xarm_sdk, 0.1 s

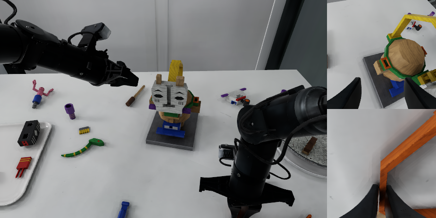R 202 -165 16, -23 3 -97, -21 -98 2, 6. L 453 71 177, 46 -62 -63, -57 -75 32, 49. Camera -2 -21 470, 76 1 -65, 0 -100 -1
right.set_servo_cartesian([201.8, -165.3, 16.0, 178.8, 13.1, -12.1])
right.set_gripper_position(50)
left.set_servo_cartesian([453.4, 71.2, 177.5, 152.9, -44.8, -17.2])
left.set_gripper_position(419)

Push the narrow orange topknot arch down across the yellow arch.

right.set_servo_cartesian([201.9, -165.5, 15.9, 178.7, 13.1, -12.2])
right.set_gripper_position(0)
left.set_servo_cartesian([453.5, 71.3, 177.4, 152.9, -44.7, -17.3])
left.set_gripper_position(424)
